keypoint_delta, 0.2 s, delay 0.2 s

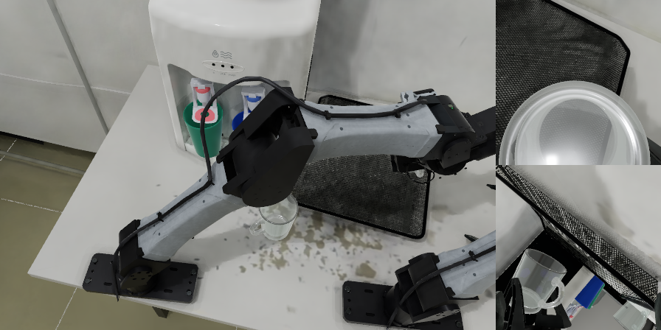R 436 639 344, -56 44 70, -33 65 -68, 98. L 321 591 465, 18 72 67, 96 -27 4, 67. Camera 719, 0 82 58, 100 0 0

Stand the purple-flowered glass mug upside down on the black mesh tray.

R492496498499487503477480495 L495516497451531493466486498
